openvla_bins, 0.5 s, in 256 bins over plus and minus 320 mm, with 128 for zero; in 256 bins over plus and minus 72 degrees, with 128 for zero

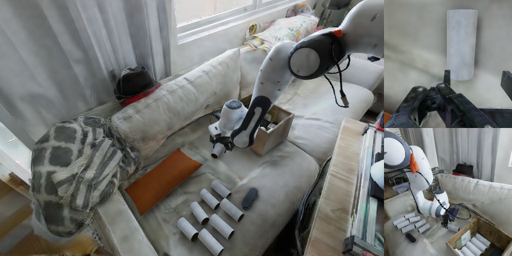R 159 119 1064, -7 64 76, 88 40 -26, 66. Camera 1071, -6 -71 -70

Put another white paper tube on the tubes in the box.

128 127 128 128 128 128 192
